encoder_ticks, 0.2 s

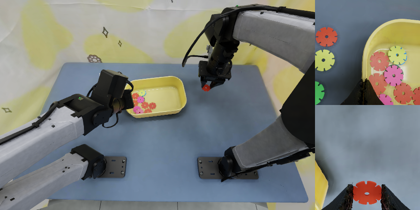R joints 10 98 76 -70 0 18, 290 -176 92, -4 0 -100, -15 -99 1, 32. L joints -27 58 26 -22 -15 -34, 251 147 63, 61 -4 -79, 13 -98 15, 3. Camera -13 7 538, 44 2 -90, 1 -100 -2
2163,3163,2908,1253,2047,2256,32,1740,2713,2346,1797,1882,1664,3

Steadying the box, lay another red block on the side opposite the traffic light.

2052,3179,2854,1347,2035,2117,29,1740,2713,2346,1797,1882,1664,0
